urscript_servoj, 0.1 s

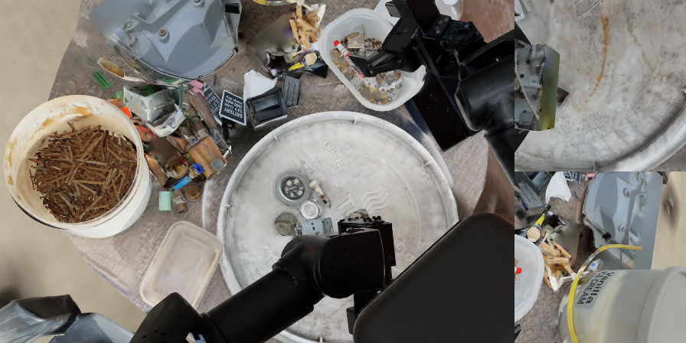R joints 12 -11 -15 -115 7 48 36, 449 -340 167, 76 21 -62, 26 -97 -1, 107. L joints -40 9 -100 -92 -73 -24 -89, 231 -55 65, 34 14 -93, 44 85 29, 70. Camera 187 114 1202, 18 -15 -97, -64 -77 0
servoj([0.2015, -0.1897, -0.2689, -1.9984, 0.1284, 0.8303, 0.6282]) # right
rq_move(0) # right
servoj([-0.7060, 0.1554, -1.7427, -1.6036, -1.2667, -0.4220, -1.5461]) # left
rq_move(88) # left

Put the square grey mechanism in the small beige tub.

servoj([-0.6910, 0.3883, -1.6477, -1.7871, -1.2707, -0.2846, -1.4772]) # left
rq_move(127) # left
